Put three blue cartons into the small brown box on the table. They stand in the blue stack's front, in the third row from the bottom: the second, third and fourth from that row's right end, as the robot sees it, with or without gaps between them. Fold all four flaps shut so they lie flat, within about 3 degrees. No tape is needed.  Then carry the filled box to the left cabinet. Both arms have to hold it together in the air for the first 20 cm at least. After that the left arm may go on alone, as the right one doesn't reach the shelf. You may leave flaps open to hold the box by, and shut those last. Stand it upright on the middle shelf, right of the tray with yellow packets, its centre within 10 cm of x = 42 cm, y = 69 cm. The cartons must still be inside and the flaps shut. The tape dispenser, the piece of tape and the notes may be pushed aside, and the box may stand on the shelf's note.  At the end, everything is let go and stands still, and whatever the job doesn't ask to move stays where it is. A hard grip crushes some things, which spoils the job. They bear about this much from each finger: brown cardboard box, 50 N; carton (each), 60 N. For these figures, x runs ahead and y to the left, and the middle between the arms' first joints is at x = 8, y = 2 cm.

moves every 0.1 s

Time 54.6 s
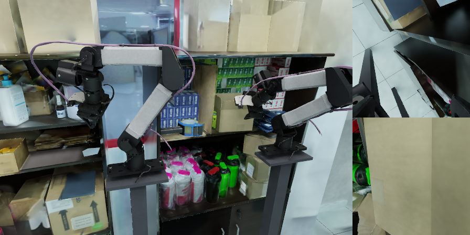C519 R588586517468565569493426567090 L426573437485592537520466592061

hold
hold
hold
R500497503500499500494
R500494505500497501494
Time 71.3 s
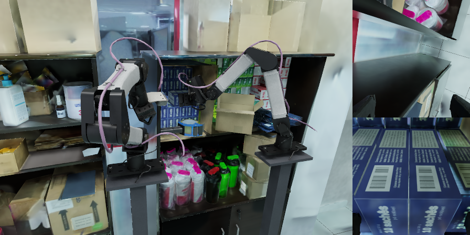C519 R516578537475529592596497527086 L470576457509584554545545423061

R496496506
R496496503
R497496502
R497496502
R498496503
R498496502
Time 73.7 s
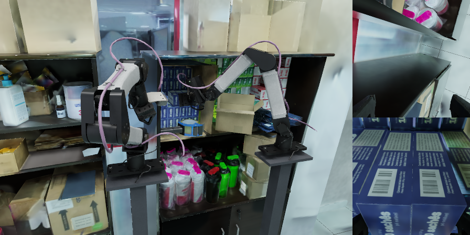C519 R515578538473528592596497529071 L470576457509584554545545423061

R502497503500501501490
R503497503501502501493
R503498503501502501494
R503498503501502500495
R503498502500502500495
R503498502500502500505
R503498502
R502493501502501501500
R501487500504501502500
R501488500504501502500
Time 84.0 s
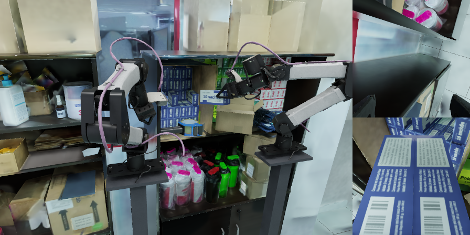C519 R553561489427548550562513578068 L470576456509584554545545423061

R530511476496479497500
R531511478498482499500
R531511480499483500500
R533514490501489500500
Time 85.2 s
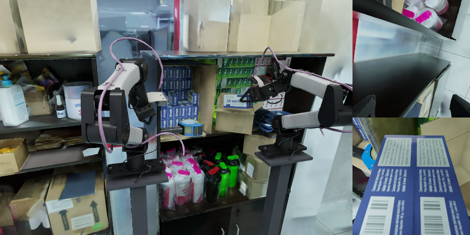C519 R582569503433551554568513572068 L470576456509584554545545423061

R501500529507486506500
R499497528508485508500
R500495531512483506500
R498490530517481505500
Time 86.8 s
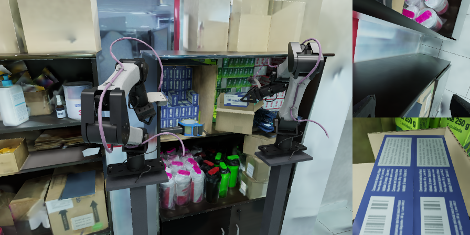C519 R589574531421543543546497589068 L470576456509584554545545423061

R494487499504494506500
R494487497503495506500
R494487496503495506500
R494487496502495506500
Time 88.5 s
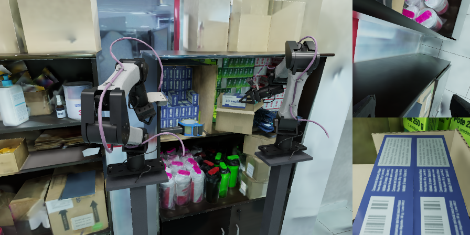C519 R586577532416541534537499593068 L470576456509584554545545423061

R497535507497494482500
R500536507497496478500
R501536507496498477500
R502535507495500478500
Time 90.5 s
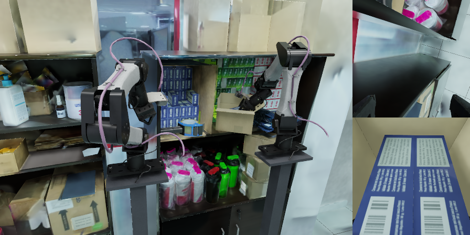C519 R585597537432569524530497595068 L470576456509584554545545423061

R502509498498502497500
R502507498498501497500
R502506498498501497500
R502505498
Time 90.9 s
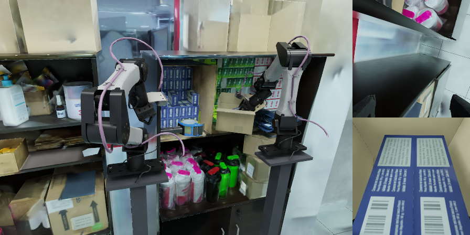C519 R585598537433570524531497595068 L470576456509584554545545423061

R502504497
R501503497
R500502498
hold
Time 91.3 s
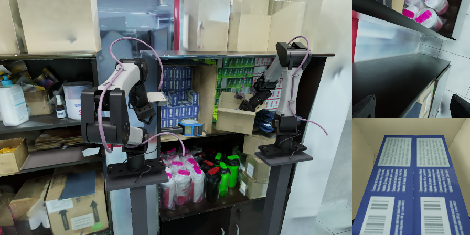C519 R586599536435572524532497595068 L470576456509584554545545423061

hold
R499498499
R499496500
R499496500
R499496500
R499496500
R499496500
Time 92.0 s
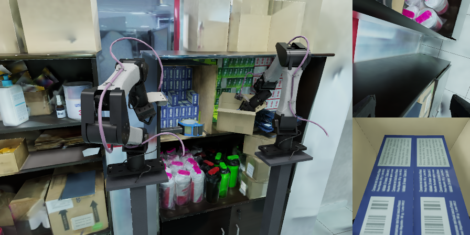C519 R586600536435572523532498595068 L470576456509584554545545423061

R499496500501499501514 L507500501501508502500
R499496500501499501505 L514499501502515504500
R499497501 L519498501503521505500
R499497501 L519497502504523506500
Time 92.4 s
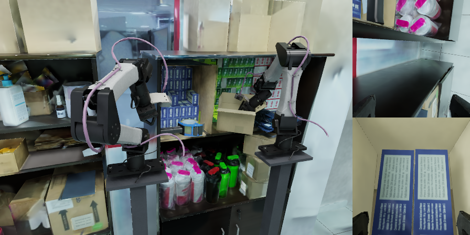C519 R586600536434572523532499595073 L475576456516584552531546417061

R499487500502499502500 L518496504506522506500
R499476500503499504500 L520495504507523506500
R499465498506499509500 L521495504508524506500
R499457498509499514500 L521495504508523506500
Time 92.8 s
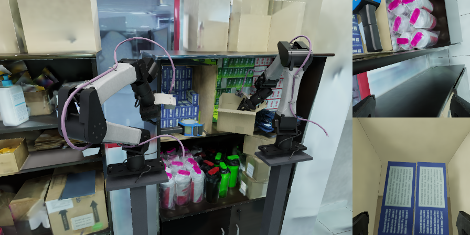C519 R585593535431568524531498595073 L481574455525582551506551414061

R500456495509499517500 L521494504509523506500
R500458492508499519500 L523495503509523506500
R487470484507500510500 L520495503509520505500
R476479478508501502500 L518496503508517504500
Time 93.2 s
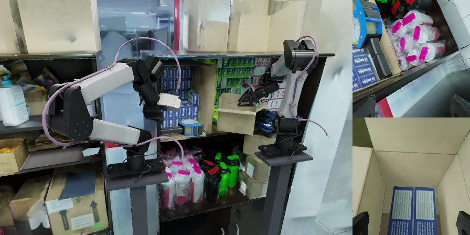C519 R584580532422554531532493594073 L489573453535579550482558420061

R468486473508504495500 L515497503507514503500
R477493486506505494500 L512498503505510503500
R484500491506511495500 L512499502505510503500
R485508491506514496500 L514499501505511503500
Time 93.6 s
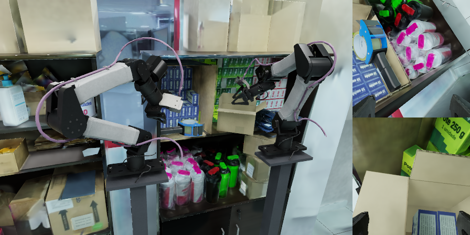C519 R573576522422553533530484594073 L493572452540578548470561426061

R481510483508516496500 L516498501506513502500
R486502493508514497500 L512499502505509502500
R489499499506518501500 L514498501506510502500
R489503497503521504500 L517498499506513502500
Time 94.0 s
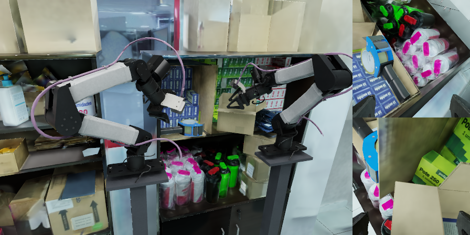C519 R566577512425553539534479592073 L497571450546576546460564434061

R487508489501520506500 L518498498506514502500
R486503486499521510500 L519498497507515502500
R486499491496525513500 L522497494508517501500
R490499497495524512500 L519498495507514501500
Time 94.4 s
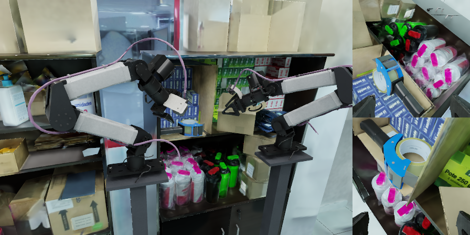C519 R558581499424550542540485591073 L502569447553574541448567446061

R487497498492526513500 L520498495508515501500
R483495500490529514500 L522497493508516501500
R486493503493525513500 L519498495507513501500
R481490507494526513500 L518498494507513500500
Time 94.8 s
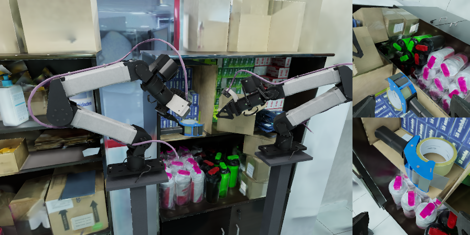C519 R551583492426550544550498587073 L508568443559572535440569460061

R477483514496530514500 L518498493507512500500
R468478510498528515500 L519497491507514500500
R461469516503528517500 L514499495505509500500
R460460526508531518500 L509499501504504499500
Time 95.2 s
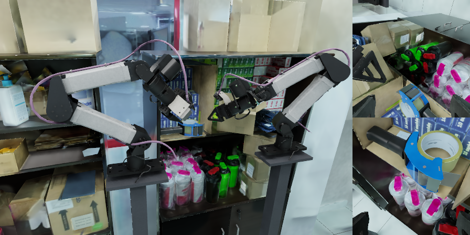C519 R541585490434553553563501577073 L512568440563571531435570471061

R460456529511530519500 L505500503
R461460533512529517500 L504501503
R464467536512527515500 L503501503
R465472539513527513500 L503500503
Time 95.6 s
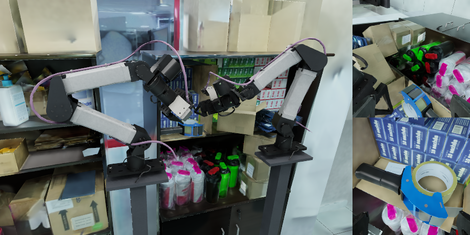C519 R528580497443544569577500564073 L512568440564570531435571473061

R475476531511522512500 L503500502
R477478532511521511500 L502500502
R477481535512521510500
R472484537512522509500
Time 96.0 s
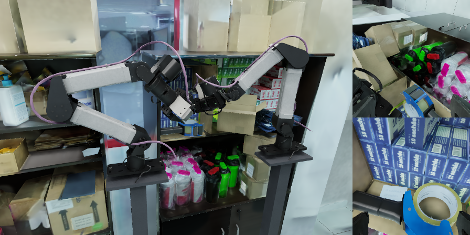C519 R518578503451537579584498554073 L513568440565569531436572474061

R479487533511520508500
R486486530511519507500
R490486528510518507500
R490488527510517506500
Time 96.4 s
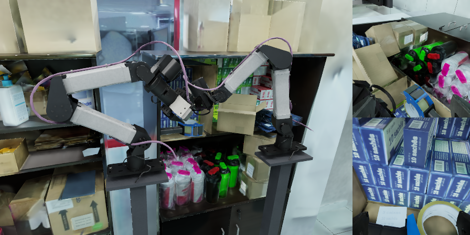C519 R510577510459531586590497544073 L513568440565569532436572474061

R493491525509515505500
R496492521509514505500
R498492519508513504500
R498491517507512504500
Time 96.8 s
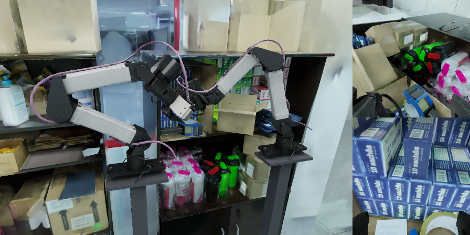C519 R507577514463528589592496539073 L513568440565569532436572474061

R499492517507512504500
R500493517507512504500
R500495517507512504500
R502496514506511503500
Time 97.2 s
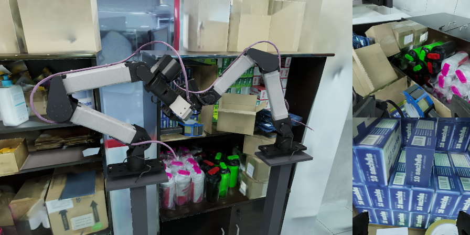C519 R504577516466525591593496536073 L513568440565569532436572474061

R504495512505510503500
R506494510505509504500
R507495510505509503500
R507496510505509503500
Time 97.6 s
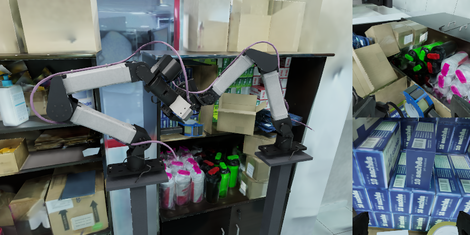C519 R504576516467524591594496535073 L513568440565569532436572474061

R507496510504509503500
R506496509504508503500
R505495506503506502500
R504496503502504502500
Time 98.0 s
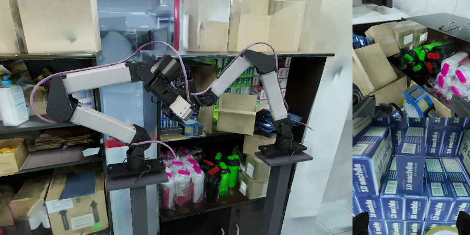C519 R505576518472521594596497529073 L513568440565569532436572473061

R502498501
hold
hold
R499502499
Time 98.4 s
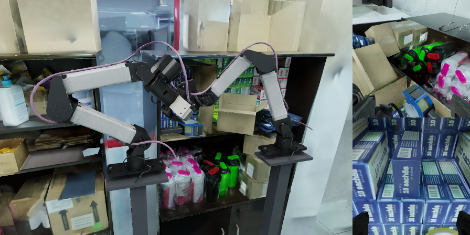C519 R506575519474519595596498527073 L513568440565569532436572473061

R499502499
hold
R493502513506501501494
R487503527512503503494
R486503530514504504488
R488498532513503504488
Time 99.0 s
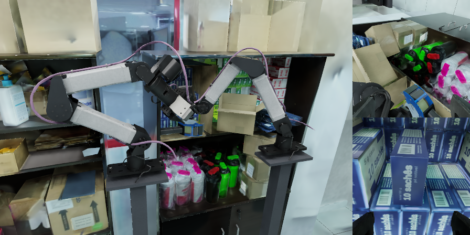C519 R503581526477512597597494524061 L513568440565569532436572473061

R489487528511502506488
R488481525509501507494
R490485519507500506500
R492492514504498503500
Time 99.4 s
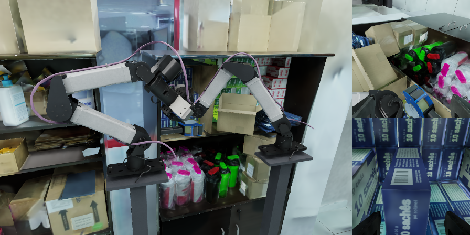C519 R501578535481503598598497519052 L513568440565569532436572473061

R493497511502497501500
R493499510501496500500
R492500510501496500500
R492501509501496500500
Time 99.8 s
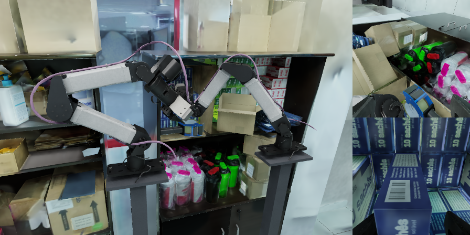C519 R500577539482501598598498518052 L513568440565569532436572473061

R492502508501496499500
R493502507500496499500
R493501506500496500500
R494501504500497500500
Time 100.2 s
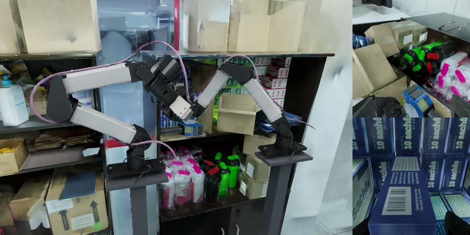C519 R500577541482501598598498518052 L513568440565569532436572473061

R494503502500497499500
R495504500500497499500
R495504499500497499500
R496503499500497499500
